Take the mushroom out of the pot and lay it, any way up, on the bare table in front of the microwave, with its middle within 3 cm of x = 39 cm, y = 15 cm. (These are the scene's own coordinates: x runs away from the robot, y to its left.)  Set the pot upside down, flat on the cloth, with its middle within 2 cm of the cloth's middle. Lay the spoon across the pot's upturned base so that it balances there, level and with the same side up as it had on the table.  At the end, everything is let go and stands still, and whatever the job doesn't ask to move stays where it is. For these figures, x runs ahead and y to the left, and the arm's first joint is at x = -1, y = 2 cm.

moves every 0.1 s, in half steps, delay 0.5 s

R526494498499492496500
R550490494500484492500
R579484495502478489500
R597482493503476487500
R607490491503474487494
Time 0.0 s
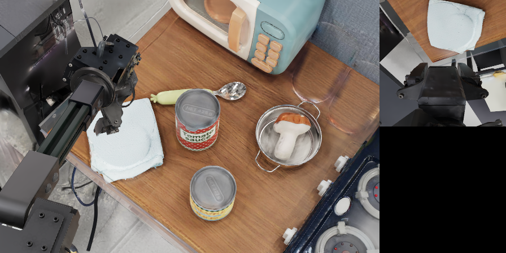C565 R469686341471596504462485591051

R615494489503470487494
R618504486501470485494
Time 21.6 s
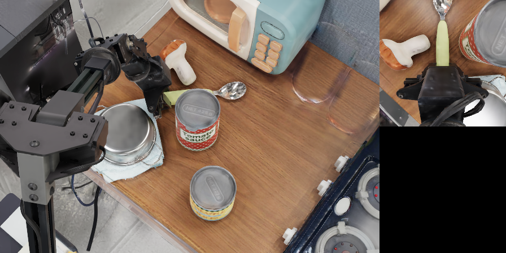C565 R492712359533594504488500599021

hold
hold
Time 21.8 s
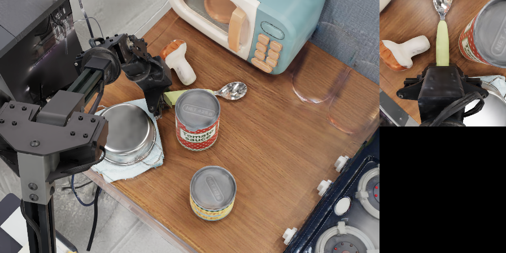C565 R493712359534594504489500599021

hold
R495470503502496500490
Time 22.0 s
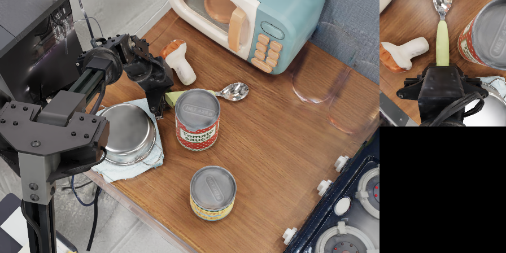C565 R493712359534594504489500599021

R490440509502494500490
R473436508500470500490
R459426516504444501490
R448432496504438501490
R432438475502436501490
R426456441502452500490
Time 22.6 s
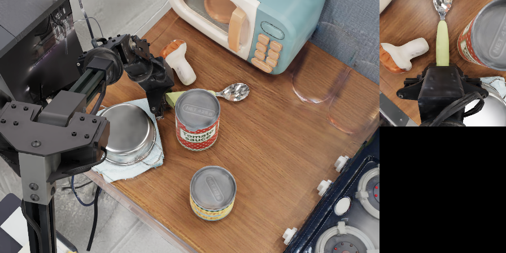C565 R493710358534594502490502599021

R428466421504470499490
R427486410504474499490
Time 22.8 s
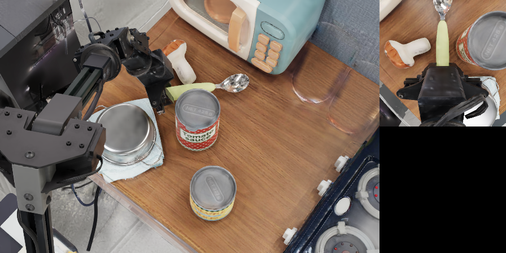C565 R492703360533594509473500596021

R429498418506476499490
R446520439502482500490
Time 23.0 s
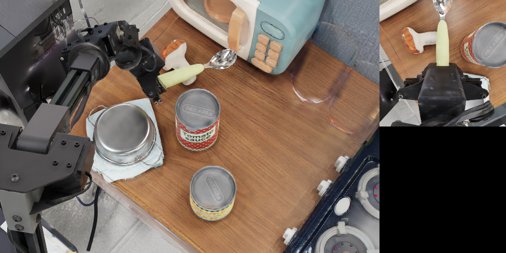C565 R486697357529594515453501588021

R462534462500486500490
R479536480498492499490
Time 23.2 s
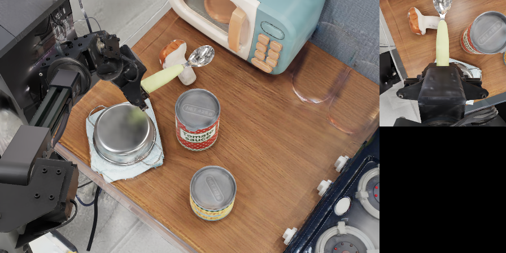C565 R480695349527595517445501583021

R487532491496494499490
R493520498
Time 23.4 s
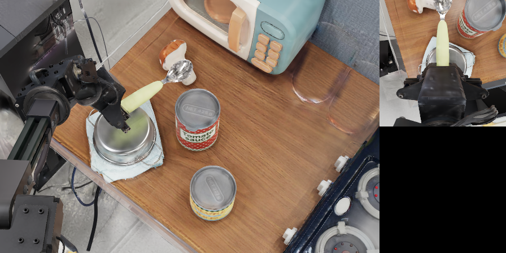C565 R475695342526594520440500580021

R495510495
R495504497
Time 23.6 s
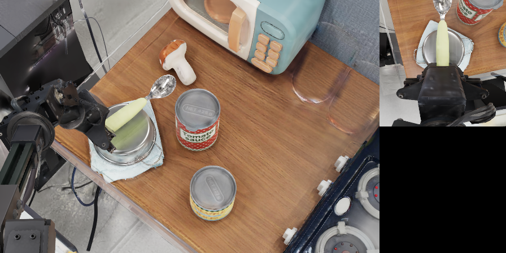C565 R471697337525594522436499577021

R496502499
R494502499
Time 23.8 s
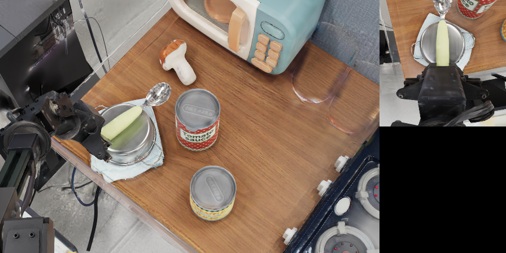C565 R469699336525594524435498576021

R496502499
R496502499
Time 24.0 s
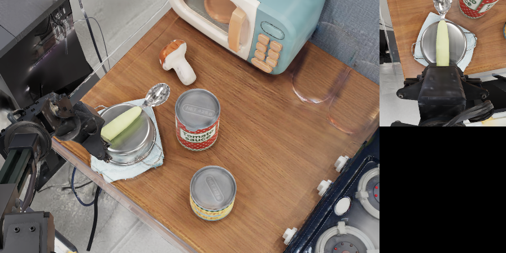C565 R469701336525594523435499576021

R498502499
hold
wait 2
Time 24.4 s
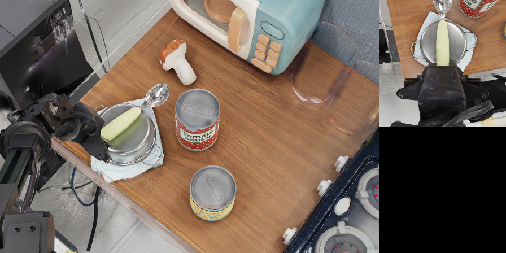C565 R469701336525594523434499576021

R500500498497502505490
R500500498492502510490
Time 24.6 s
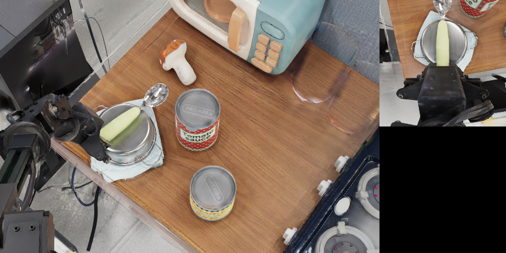C565 R469701336525594523434499575021

R502498500494504508520
R509494502499504502520
R508470500500504500515
R507446502
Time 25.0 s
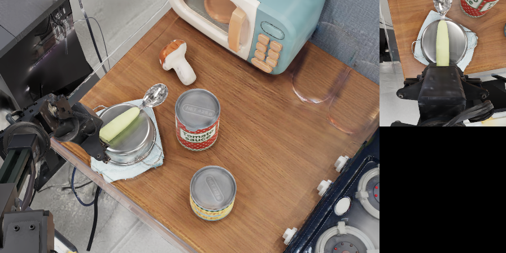C565 R468701336525594523435499576021

R490424502
R474412502507502502500
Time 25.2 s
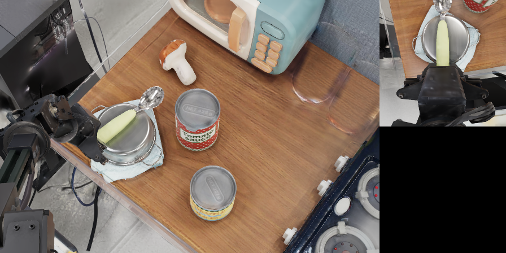C565 R467701335521595521433498575024

R465432498507500502500
R460454497507498502500
